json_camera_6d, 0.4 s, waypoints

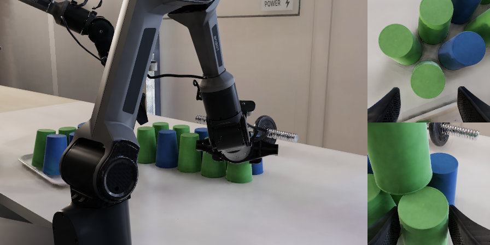R 122 66 918, 21 24 95, 97 5 -23, 49. L -109 -16 1035, 36 88 32, 33 20 -92, 59. Camera 321, 0 -98 -21
{"right": {"position": [0.122, 0.066, 0.918], "rotation": [0.098, -0.970, 0.221, 0.973, 0.047, -0.227], "gripper": 0.049}, "left": {"position": [-0.109, -0.016, 1.035], "rotation": [0.872, -0.437, 0.220, 0.334, 0.202, -0.921], "gripper": 0.059}}

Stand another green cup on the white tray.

{"right": {"position": [0.121, 0.066, 0.918], "rotation": [0.098, -0.971, 0.220, 0.973, 0.047, -0.227], "gripper": 0.045}, "left": {"position": [-0.093, 0.024, 1.051], "rotation": [0.870, -0.441, 0.219, 0.335, 0.203, -0.920], "gripper": 0.060}}
